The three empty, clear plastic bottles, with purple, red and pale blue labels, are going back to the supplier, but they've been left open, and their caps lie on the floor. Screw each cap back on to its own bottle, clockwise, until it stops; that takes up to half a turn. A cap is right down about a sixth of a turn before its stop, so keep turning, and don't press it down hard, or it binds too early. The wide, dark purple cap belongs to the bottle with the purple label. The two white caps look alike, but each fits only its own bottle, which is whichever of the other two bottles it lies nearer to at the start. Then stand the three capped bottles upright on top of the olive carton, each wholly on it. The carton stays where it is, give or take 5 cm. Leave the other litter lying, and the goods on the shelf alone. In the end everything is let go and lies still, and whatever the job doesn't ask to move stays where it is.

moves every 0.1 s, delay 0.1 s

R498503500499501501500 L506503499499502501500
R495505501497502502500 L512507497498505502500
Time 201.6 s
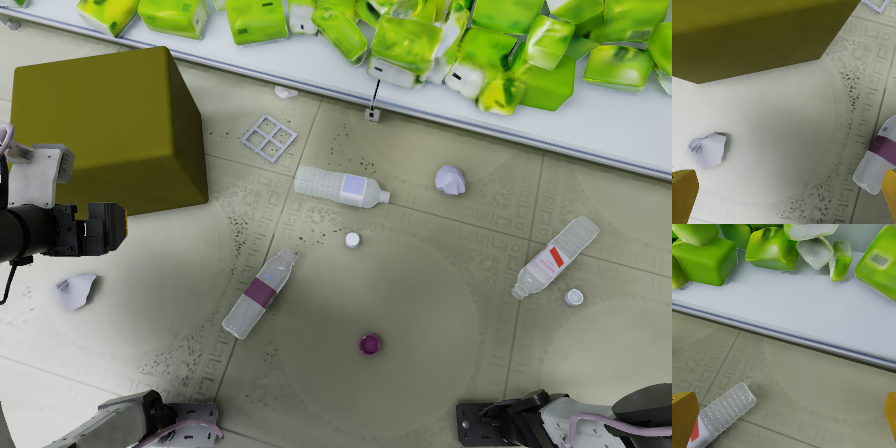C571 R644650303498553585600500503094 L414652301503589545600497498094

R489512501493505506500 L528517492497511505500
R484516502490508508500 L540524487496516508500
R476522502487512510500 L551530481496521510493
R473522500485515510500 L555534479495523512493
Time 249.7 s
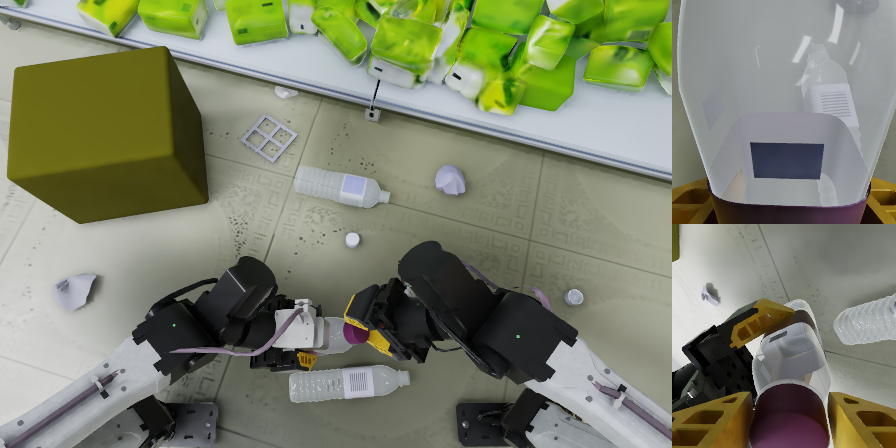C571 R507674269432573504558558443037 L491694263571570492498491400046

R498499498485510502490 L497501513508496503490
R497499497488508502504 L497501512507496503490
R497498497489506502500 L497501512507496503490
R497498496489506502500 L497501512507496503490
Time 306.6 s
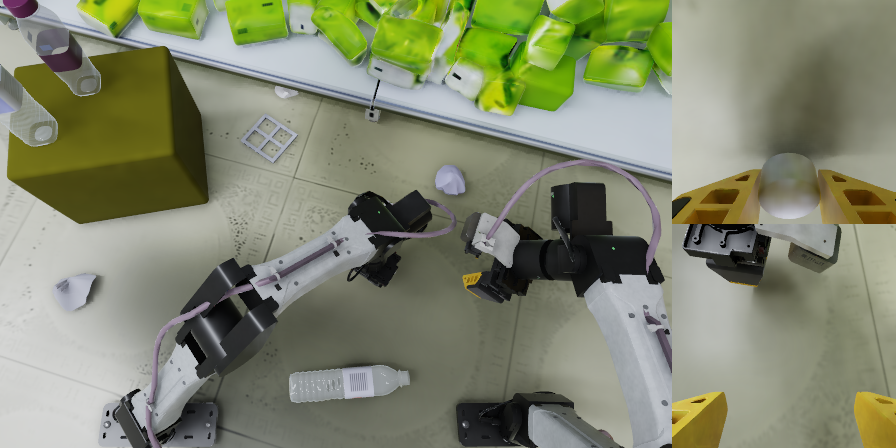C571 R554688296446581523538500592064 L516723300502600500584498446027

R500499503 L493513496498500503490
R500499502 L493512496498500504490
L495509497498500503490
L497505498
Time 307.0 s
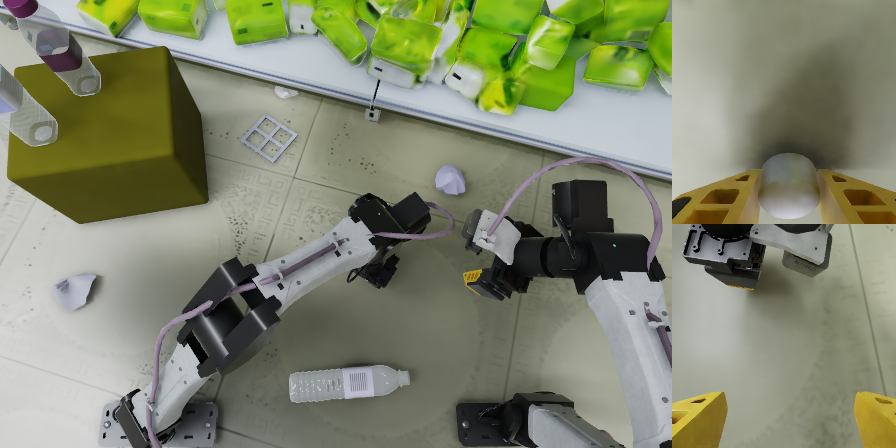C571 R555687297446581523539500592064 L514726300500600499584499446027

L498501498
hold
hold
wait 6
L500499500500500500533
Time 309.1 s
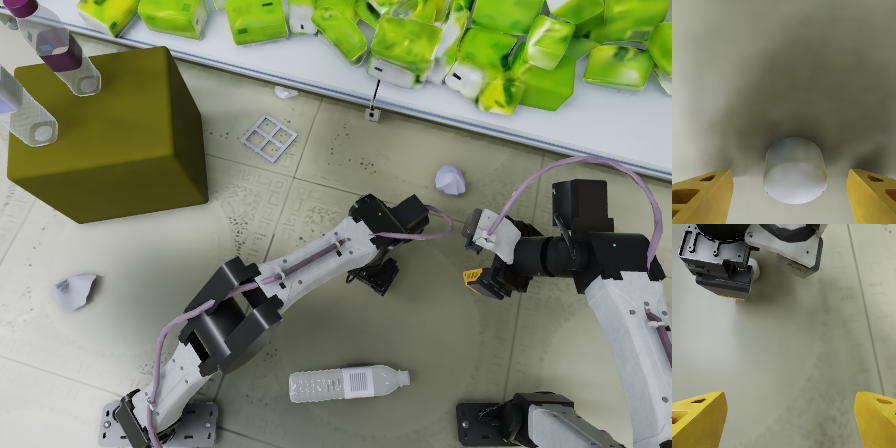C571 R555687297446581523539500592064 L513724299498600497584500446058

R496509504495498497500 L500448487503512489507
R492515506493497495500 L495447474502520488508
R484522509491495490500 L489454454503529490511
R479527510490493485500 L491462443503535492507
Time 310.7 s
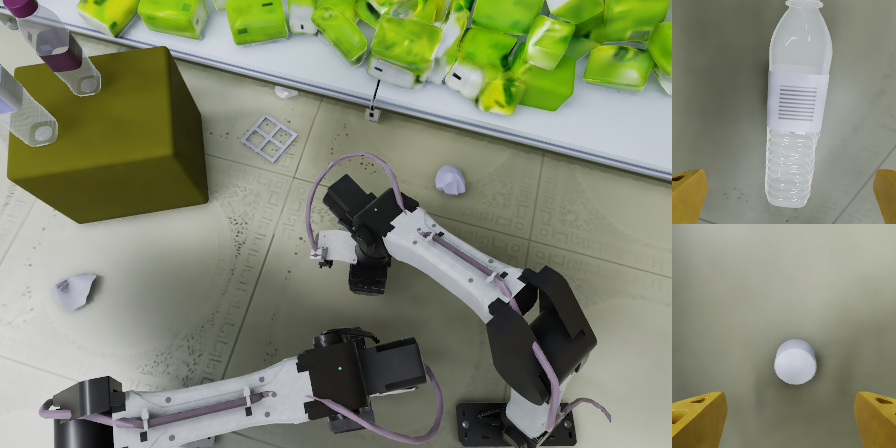C571 R512715299494600497512504599064 L504697249509600502515500401085

R507503500502501494500 L504492497499505496500
R506502499501501494500 L504492498499504496500
R506503498501500495500 L504492498499503496500
R505503498501500495500 L504492498499503496500
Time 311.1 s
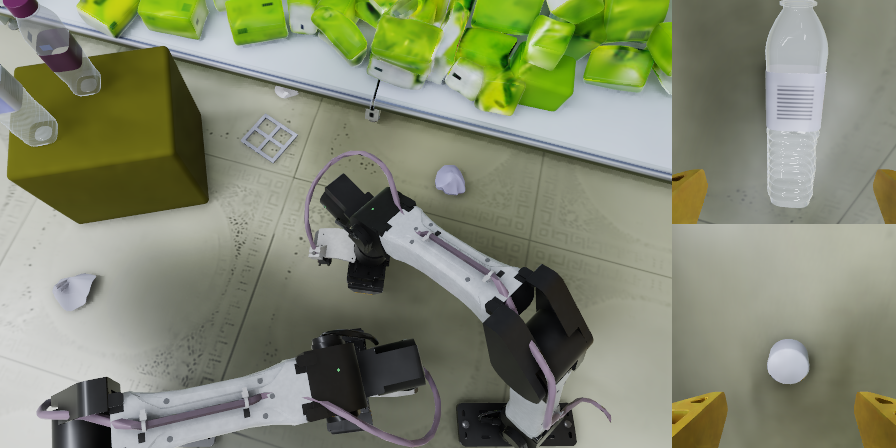C571 R513715300496600498514503599064 L504697249509600502512500401085

R504503497500500496500 L504492498499502496500
R504503497500500497500 L503494498499502497500
R502502498 L502497499
R502501499 L502498500
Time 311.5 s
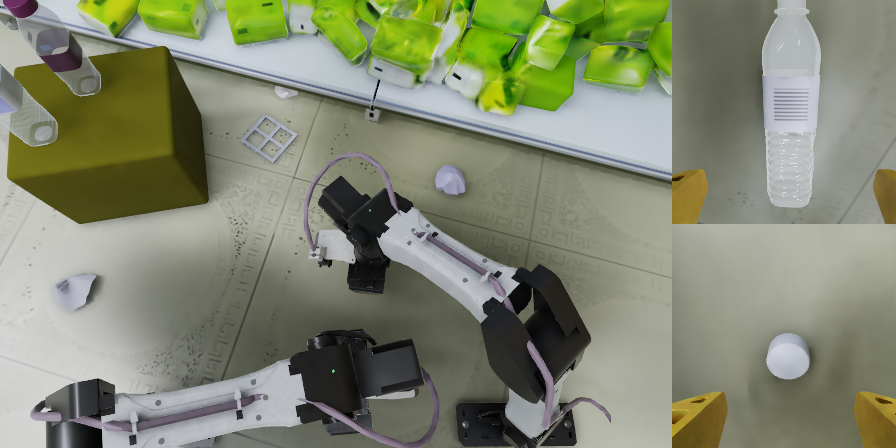C571 R514715300499600499514501599064 L505695248512599501510499400085

R501501498
R501501498
R501501498
R501501498
R501501498
R501501498
R501501499
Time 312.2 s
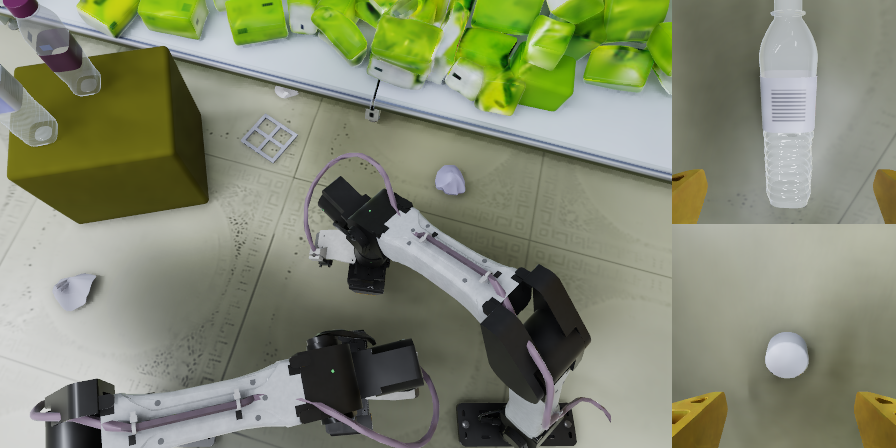C571 R514715300499600499514501599064 L505695248512599500509499400085

hold
hold
hold
hold
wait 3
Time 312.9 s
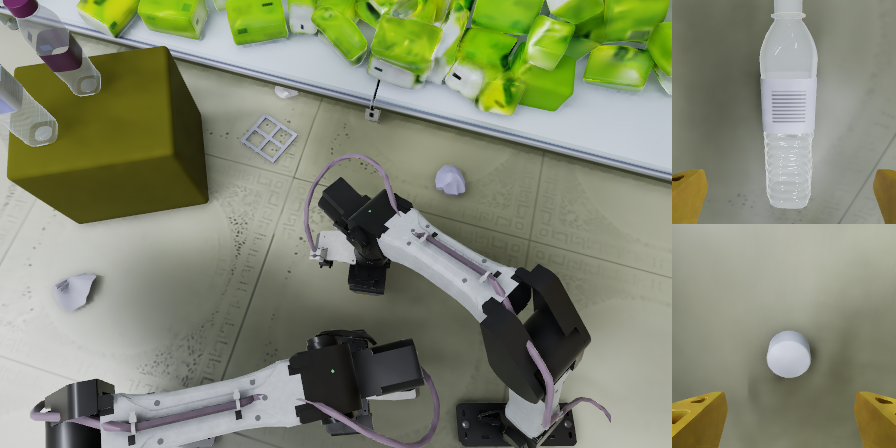C571 R514716299500600498514502599064 L505695248513599500509499400085

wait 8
R500502500 L500505500500499501500
R499505500 L500510500
R499512500 L499525500500499504500
R497519501 L497539500500499507500
R496524501 L491558499499499512500
R497527499 L487570498498499515500
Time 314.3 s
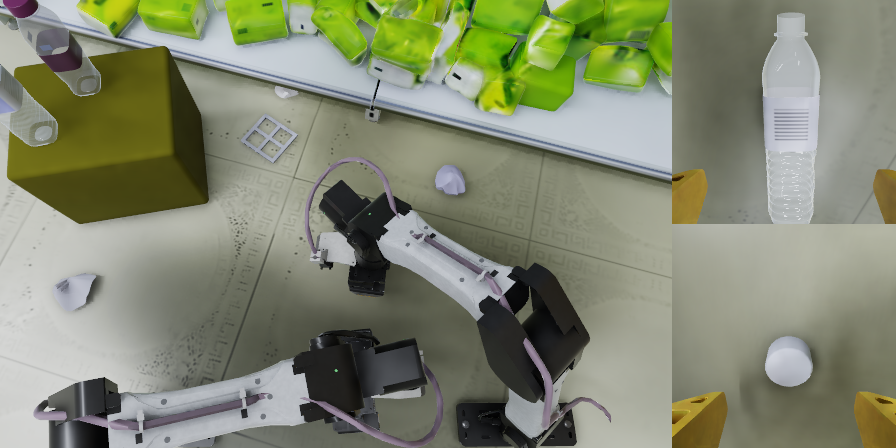C571 R514720300499600499514501599064 L508701249514599501509499400085

R497521499 L485567497498500515500
R497515499 L484561496499500514500
R497509500 L485546496499500511500
R497506500 L485536497500499509500
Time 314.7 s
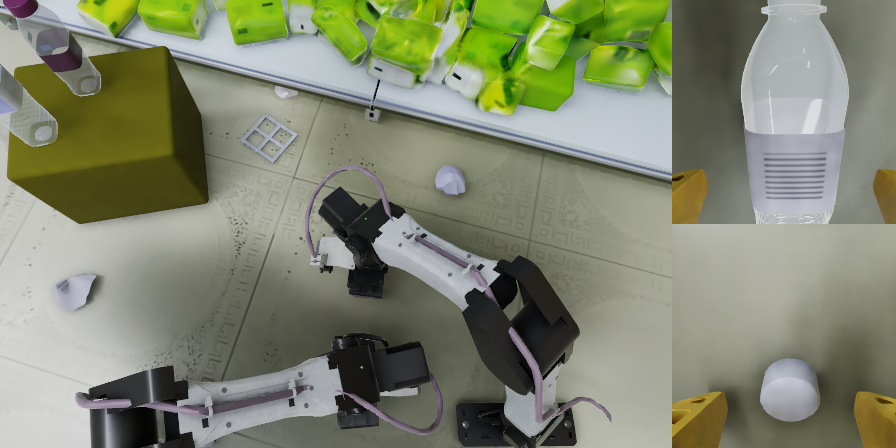C571 R514724299500600498514502599064 L508717248505600499509498400085

R497505499 L486525498500499507500
R497504500 L487519498500499506500
R497504500 L487516498500499506500
R498503500 L487516498500499506500
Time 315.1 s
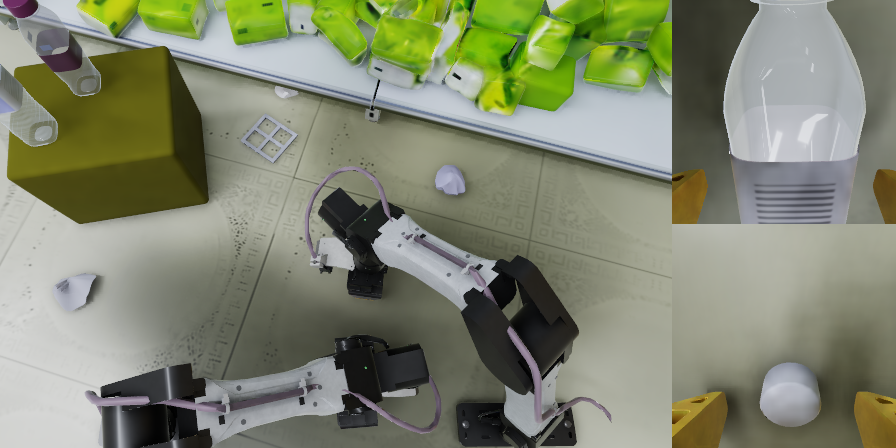C571 R514725299500600498513502599064 L507720248504600499509498400085

R498502500 L487516498500499506500
L486516498500499507500
L489513499500499506500
L493507500501500503500
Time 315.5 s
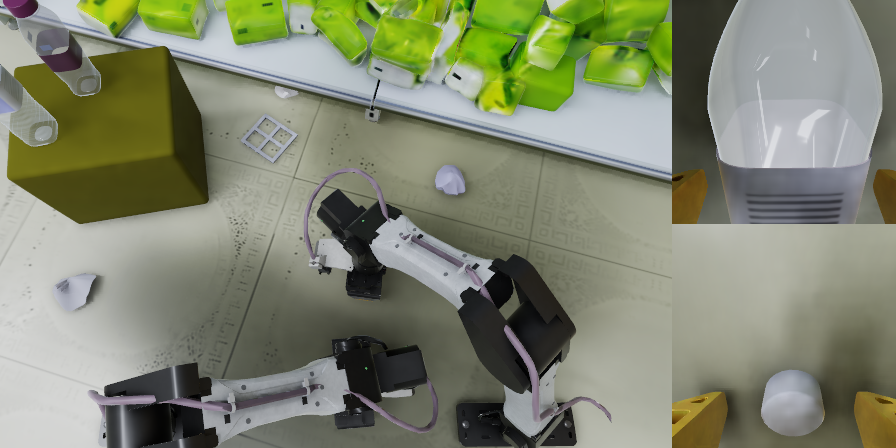C571 R513726299500600498514502599064 L505723248500600498509498400085

L496503500
hold
hold
L501498500
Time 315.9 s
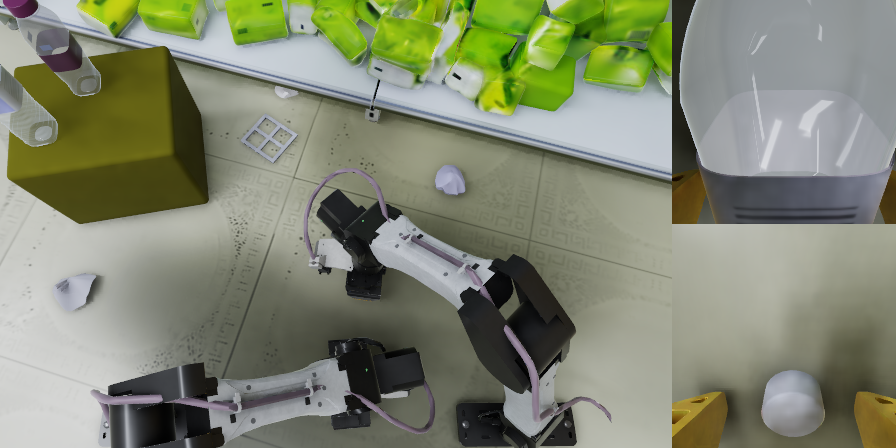C571 R513726299500600498514502599064 L504724248498600499509499400085

hold
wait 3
R500500501500500500460 L501499500500500500460
R500500501500500500460 L501499500500500500460
R500499501500500500471 L501499500500500500460
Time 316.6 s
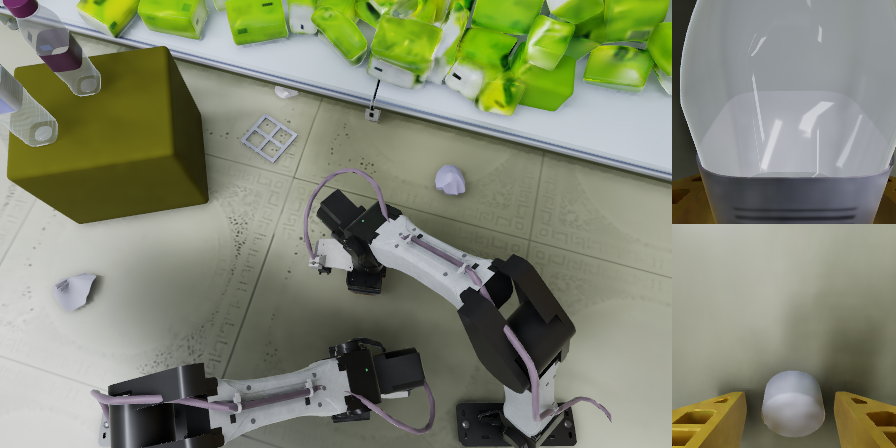C571 R513726299500600498514502599028 L504724248498600499509499400049

R500499500499500500487 L501499500500500500469
R499499500500500500487 L501499500500500500472
R499499500500500500487 L501499500500500500473
R499498500 L501499500500500500473
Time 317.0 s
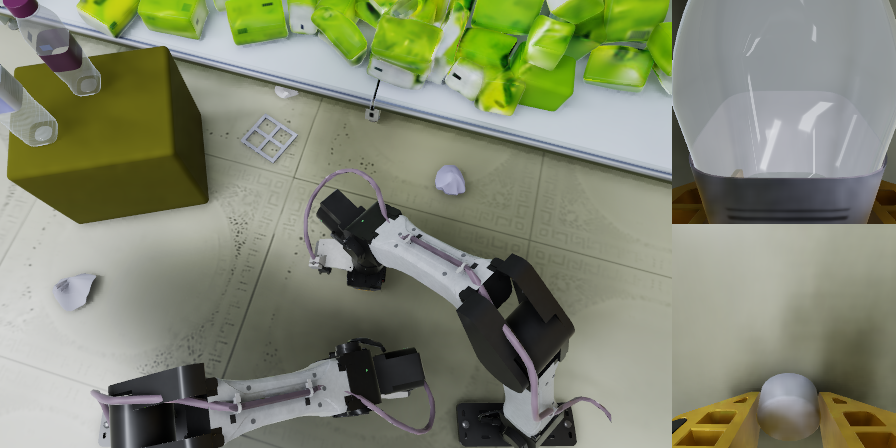C571 R513726299501600498514502599027 L504724248498600499509499400046

R498494501 L503494501500500499490
R497489503501500502490 L505489501
R496477504502497504490 L507475503500500495490
R497465504503494506490 L509462506499500491490
R501448503506487512490 L505451510497500485490
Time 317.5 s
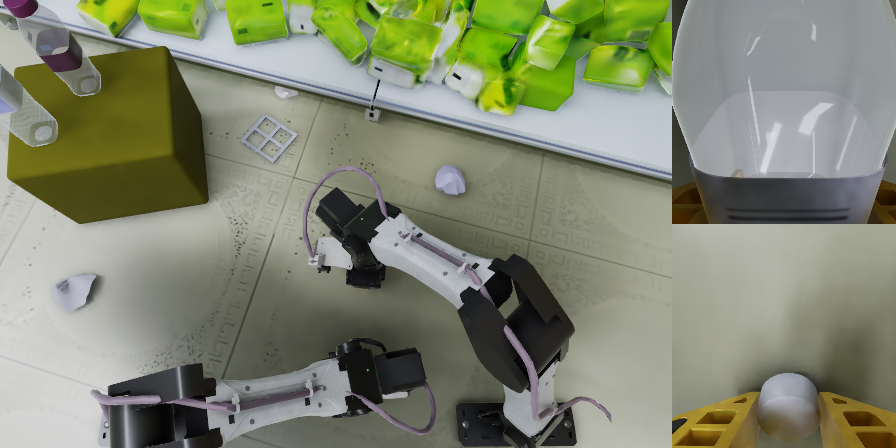C571 R513724299501600497512503599027 L503721248497600499509499400046

R503432503508480518490 L501446513496501480490
R510424497510474523490 L490454514495502476490
R518430488510469524490 L478469510494505477490
R518438477512465522490 L475483508495506478490
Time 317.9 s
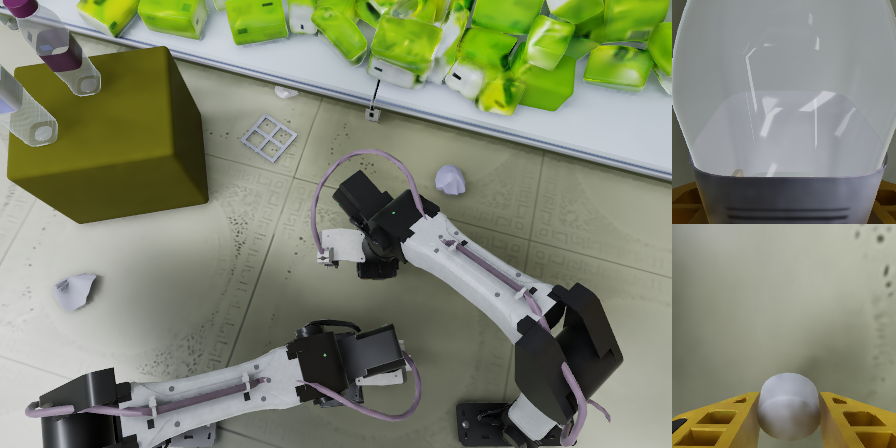C571 R516703300481598506494493600027 L501705254522598498512496401046

R514442470514462522490 L477488507496506479490
R508443462518460520490 L480490507496506481490
R504444457521458519490 L482490508497507482490
R499449452523457517490 L487490510498508482490
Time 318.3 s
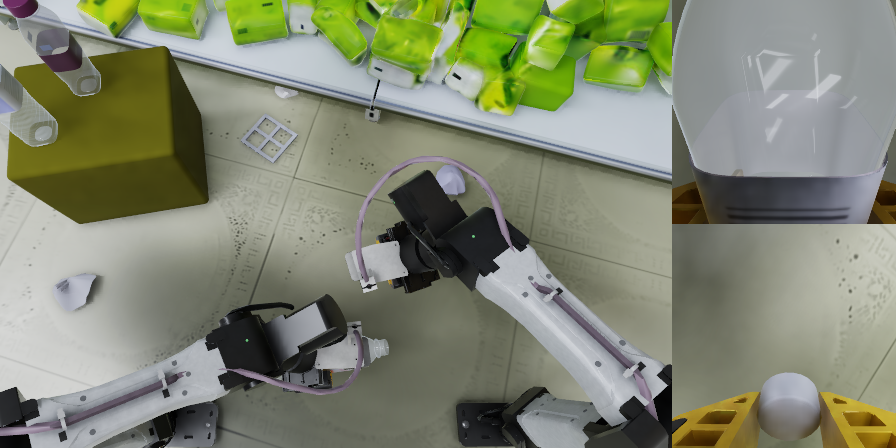C571 R520683291457590512463471588027 L494702259542591497511492401046

R496454450525456515490 L490490510499508481490
R494464450525457513490 L496487510502509481490
R491471449524458512490 L498485509503509481490
R491480456520464511490 L501483506504508482490
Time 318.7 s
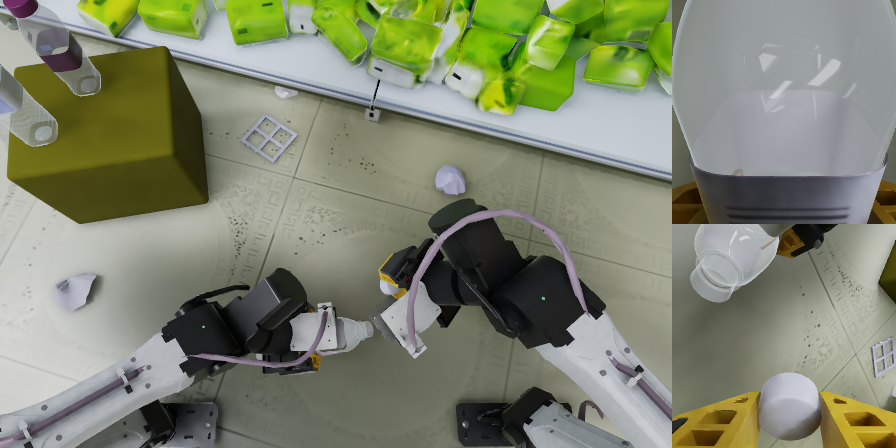C571 R518670278439578513439444556027 L491698265558582499507494400046

R492486463517469511490 L502483504504507484490
R494492474513477508490 L502486500503506488490
R496495479509483506490 L502490498502505492490
R498497486505490504490 L501495497501505495490
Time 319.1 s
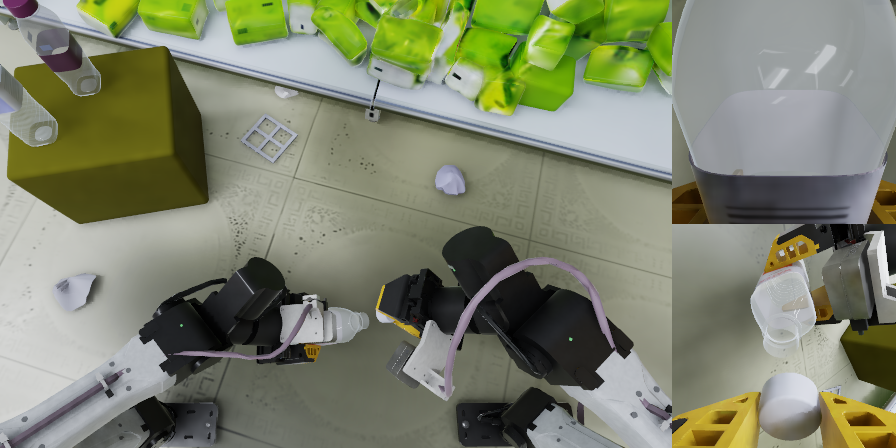C571 R516666270431572507433433531027 L492694267567574501504498400046

R499499490503494503490 L500498497500504496490
R500500493502496503490 L500498497500504497490
R501500494501497503490 L500499497500503497490
R501500494501497502490 L500498497500503497490
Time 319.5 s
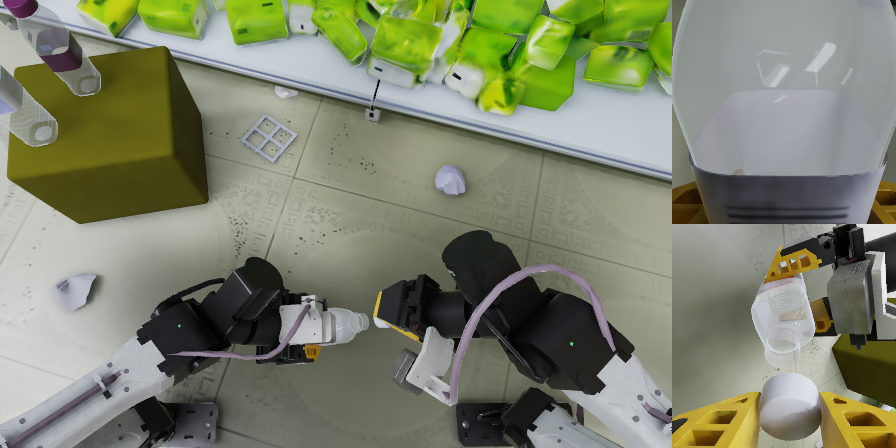C571 R516666269430571506433431528028 L492694267568573501503498400046

R501499494501497502490 L499499498500503497490
R501499496 L500499498
R501500497
hold
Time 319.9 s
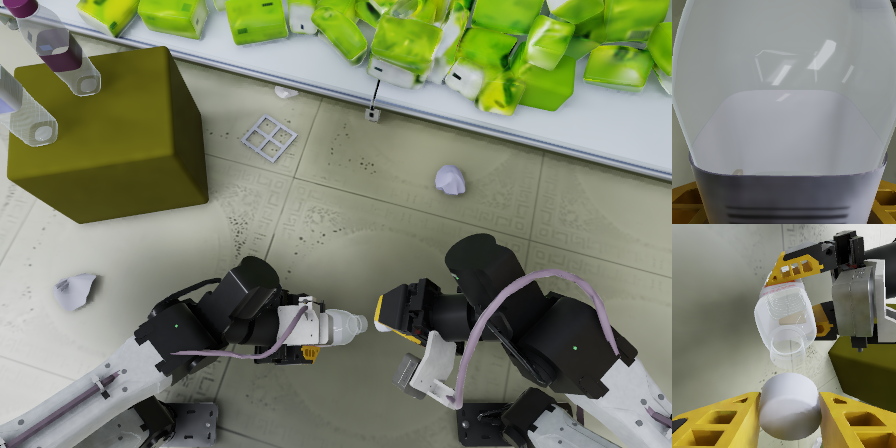C571 R516666268429570505433430525028 L492694267570572499501498400046

hold
hold
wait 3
R495504500
R490508500
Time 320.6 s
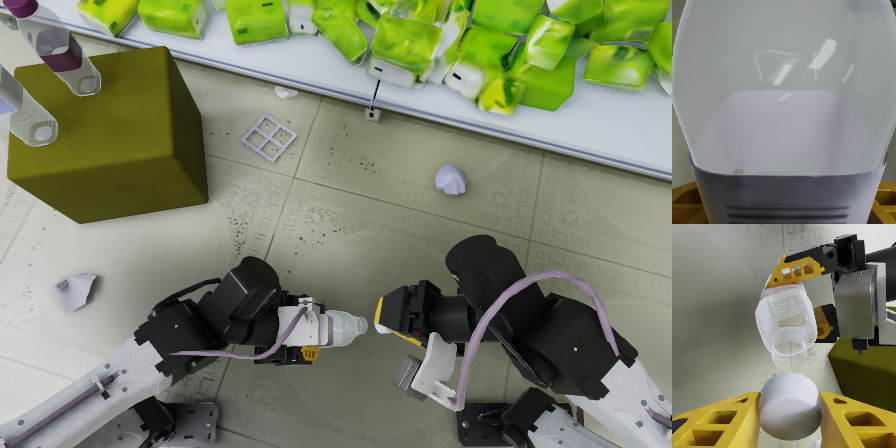C571 R516666268428569505434429524028 L492693266570571499500498400046

R490510499500500499490
R493511500
R496509502499503498490
R499507503499503497490
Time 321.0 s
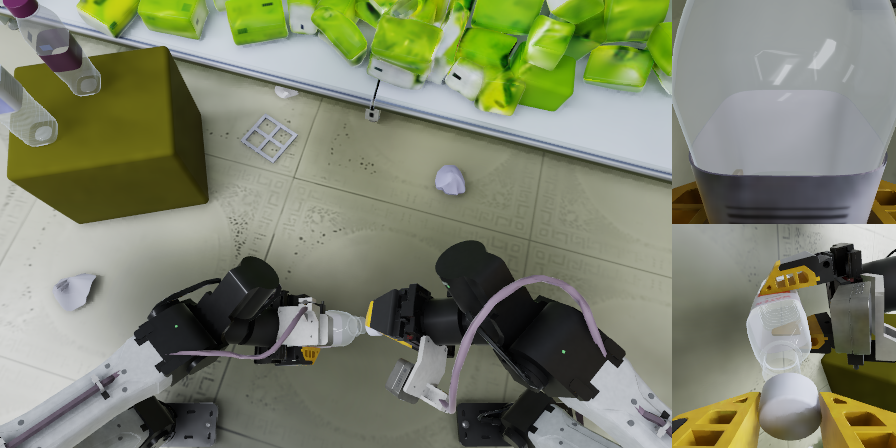C571 R512667267427568504434428522028 L492693266570571499500498400046

R500506503498503497490
R500505503499503497490
R500504503499503498490
R500504503499502498490
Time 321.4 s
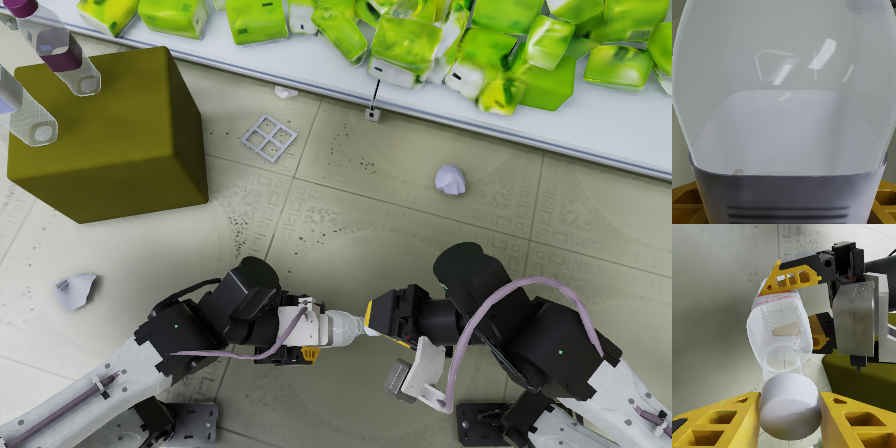C571 R512668267427568505434428522028 L492693266570571499500498400046

R500504503499502498490
R500503502
hold
hold
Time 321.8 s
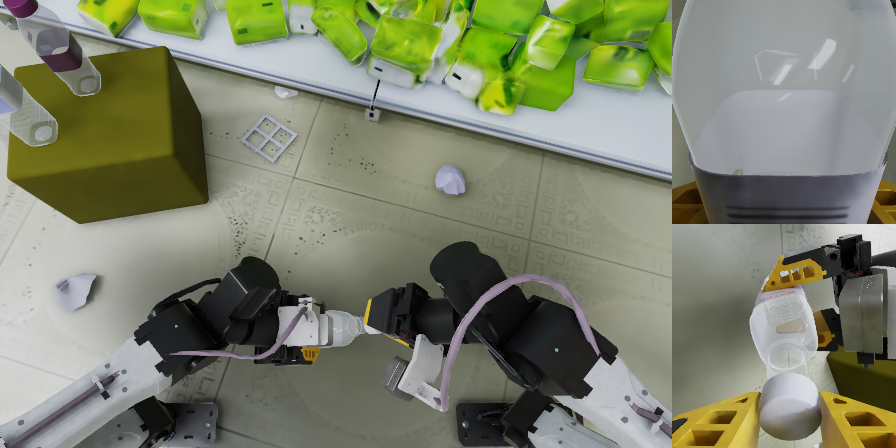C571 R513669267428570506433429524028 L492693266570571499500498400046

hold
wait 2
R498503499499499499490
R496506499498498498490
R495506500498498498490
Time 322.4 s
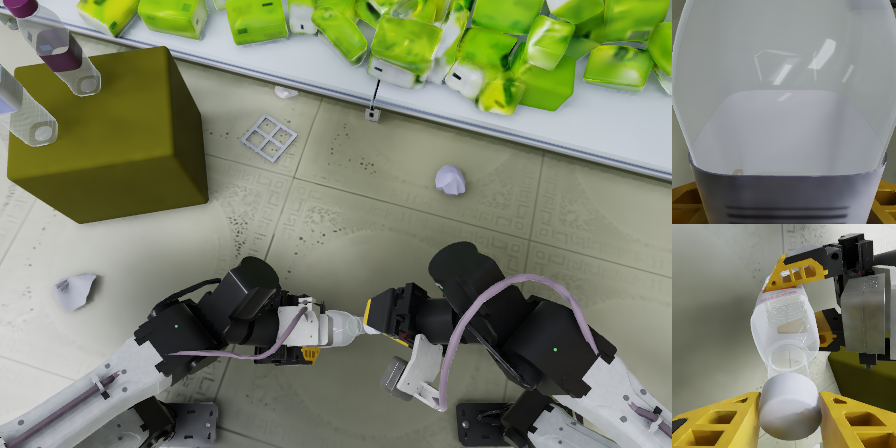C571 R512670267429570504432430524028 L492693266570571499500498400046

R495505500
R495502499499498500490
R495502500
R494502501
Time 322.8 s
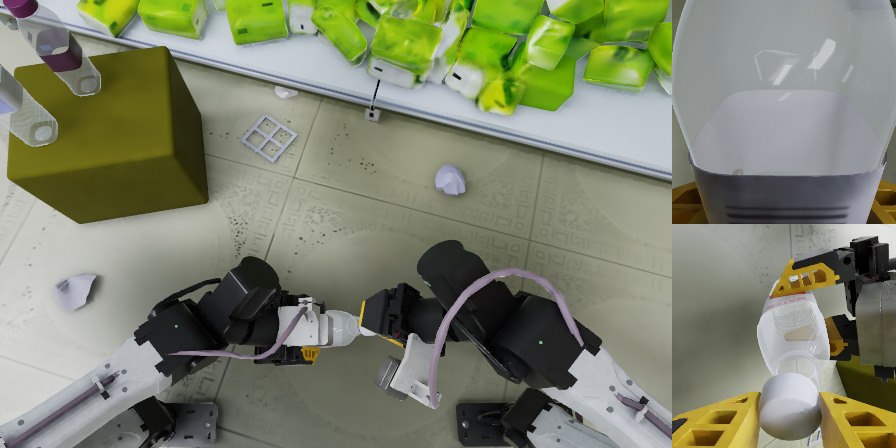C571 R511672267431572502431432525028 L492694267570572499500498400046

R494502500499498500490
R495504499
R494505500
R494505499498498499490 L501497500
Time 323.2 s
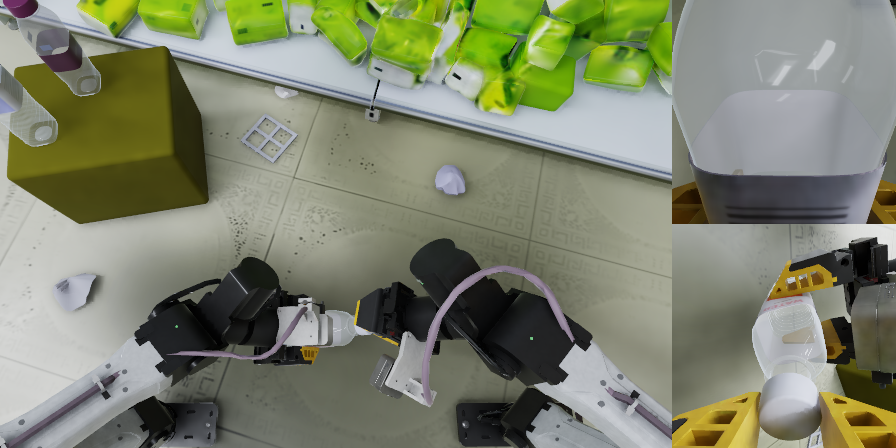C571 R509673267431572501430433524028 L491694267569572499501498400046

R494505499498498499490 L501497500
R495503500 L501497500
R497501500 L502497500
R497501499 L502496500
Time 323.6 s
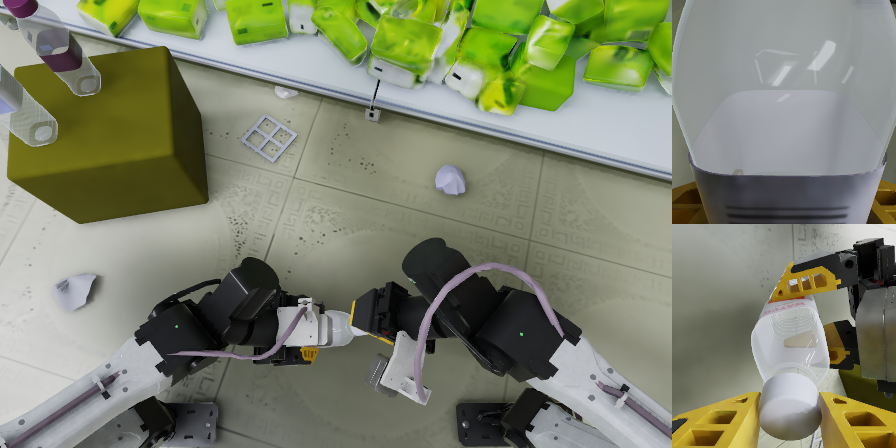C571 R508674267431573500429434524028 L491694267569573499501498400046

R497500499 L502496500
R497501499 L502496500
R497500499 L502496500
R498500499 L502496500
R498500499 L503496500
L503496500
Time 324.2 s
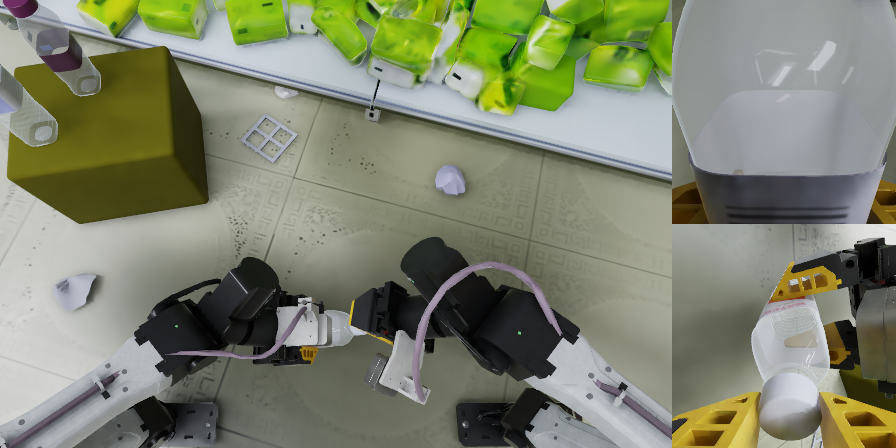C571 R508674268432573499429434524028 L491695267569573499501497400046

L503496500
L503496500
L503496500
L503496500
L503496500
L503497500
L502497500
R498500499483516501504 L502497500
R497501498467532501500 L502497500
R498502498452547501500 L502497501
R498503500441559500490 L502497505503499500490
R499504500436564500490 L501497507505498501490
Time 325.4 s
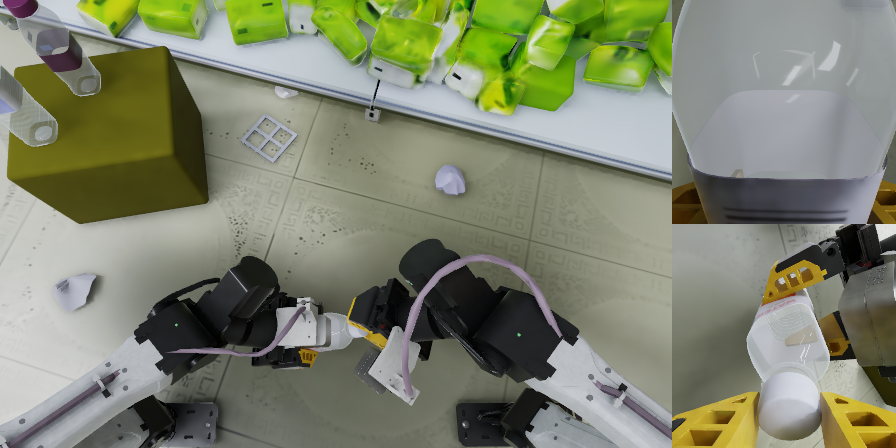C571 R507674267431572499442446561028 L491694265570571495500493400046

R499504500434566500490 L501498507505498501490
R500503499432568500490 L501498508505498501490
R500503500428573500490 L501498510506497502490
R500503501423578500490 L500498510507497502490
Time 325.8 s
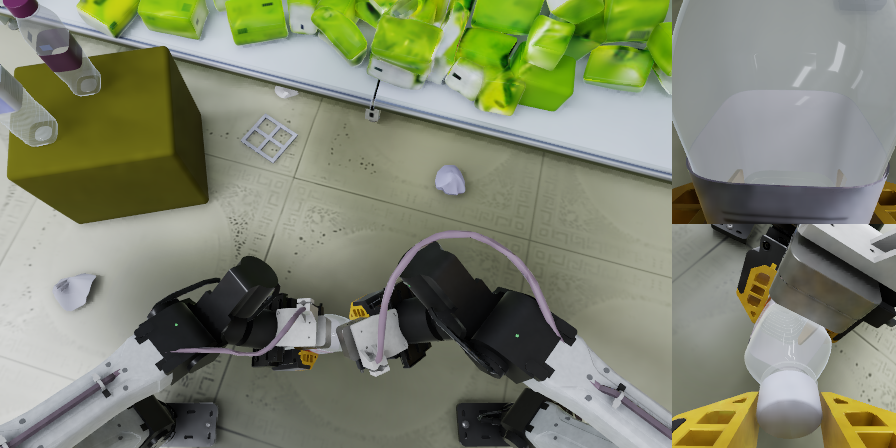C571 R506674266431572498479482596028 L491694264570571493499492400046

R500502501420582500504 L500499510507497502490
R500502501416586500490 L500499511508497502490
R500502501412591500493 L500499512508498502490
R500502501409593500493 L499499510507498502490
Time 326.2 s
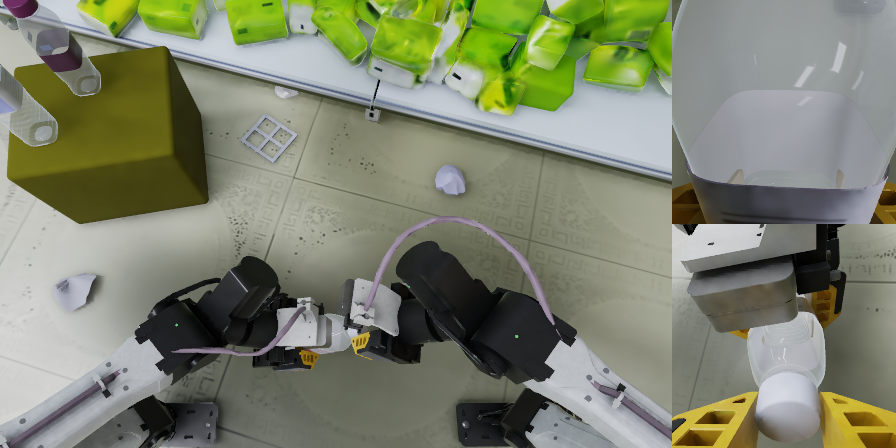C571 R505673266430571499526527593028 L492694264571570494499492400046

R500502502407595499493 L499500509506498502490
R501502501408594500490 L498500506504498502490
R501501500410592500490 L498500504502498502490
R501501500429573500504 L498499502
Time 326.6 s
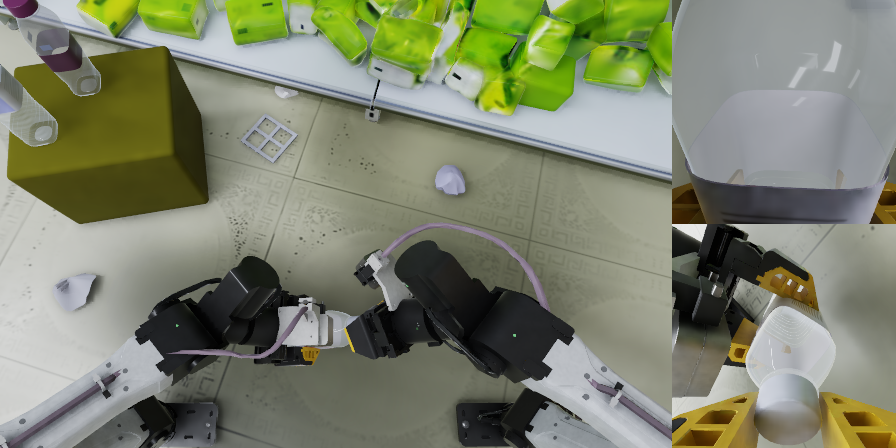C571 R505673267430572501569567528028 L492694267570572498500498400046

R501501500447554500500
R502501500464537500490
R502501501476524500490 L499499503
R502501501485516500490 L500499503
